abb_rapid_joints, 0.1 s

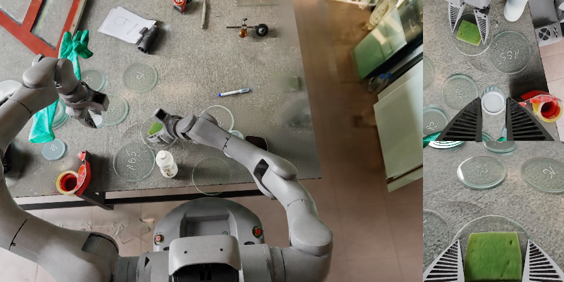R joints -7 -8 -63 -74 42 -54 -2, 553 185 25, 34 47 -81, 81 -59 0, 107. L joints -74 58 141 -91 -21 7 -69, 513 372 237, -1 0 -100, -97 25 1, 42. Camera 27 -13 1366, 32 -1 -95, -5 -100 0
T_ROB_R: MoveAbsJ [-7.3,-7.9,-63.4,-74.1,42.0,-54.4,-1.7], vmax, fine, tool0;
T_ROB_R: g_MoveTo 107.1;
T_ROB_L: MoveAbsJ [-74.1,57.7,141.2,-91.1,-20.6,6.6,-69.3], vmax, fine, tool0;
T_ROB_L: g_MoveTo 42.5;

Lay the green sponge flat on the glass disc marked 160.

T_ROB_R: MoveAbsJ [-7.4,-8.0,-63.4,-74.2,41.9,-54.4,-1.6], vmax, fine, tool0;
T_ROB_R: g_MoveTo 109.0;
T_ROB_L: g_MoveTo 28.0;
